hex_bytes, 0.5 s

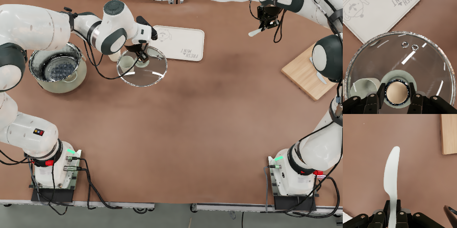R 447 953 883, -3 100 1, 53 2 -85, 14. L -121 987 727, 18 97 14, 63 0 -78, 43. Camera 1180, 1 91 41, 100 -2 0

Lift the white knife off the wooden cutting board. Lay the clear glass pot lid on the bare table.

8048008067FD81B80DFFF9D5ABA91D7DC7F98BDF8C
